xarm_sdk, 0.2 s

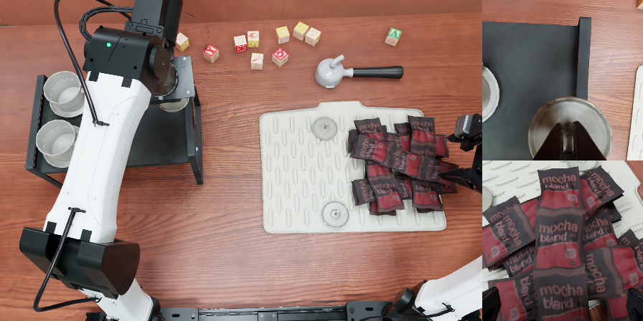R 300 -370 138, 26 58 -77, 91 -41 -1, 83. L 401 172 280, 39 3 -92, 8 -100 0, 6. Camera 25 36 895, 35 2 -94, -3 -100 -3
right.set_servo_cartesian([300.2, -369.5, 138.1, -179.2, -39.7, 65.0])
right.set_gripper_position(700)
left.set_servo_cartesian([401.2, 172.2, 279.6, -179.8, -22.8, 4.3])
left.set_gripper_position(54)

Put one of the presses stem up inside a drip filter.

right.set_servo_cartesian([300.3, -369.7, 138.2, -179.3, -39.6, 65.1])
right.set_gripper_position(693)
left.set_servo_cartesian([408.9, 210.8, 287.1, -179.9, -23.4, 5.8])
left.set_gripper_position(0)
